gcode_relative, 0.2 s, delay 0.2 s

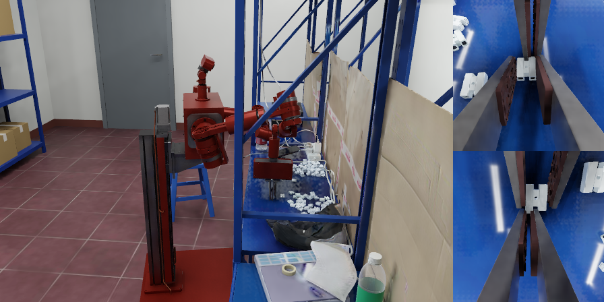R 331 -230 14, -1 0 -100, 98 -20 -1, 2. L 343 -201 17, -16 -77 -61, -98 20 0, 16. Base. Camera -23 -1785 804, 10 93 -34, 99 -10 0

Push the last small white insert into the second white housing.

T1 G91 G1 X0.0 Y0.0 Z0.0 A0.0 B0.0 C0.0 S17.4
T2 G91 G1 X0.0 Y0.0 Z0.0 A0.0 B0.0 C0.0 S7.7
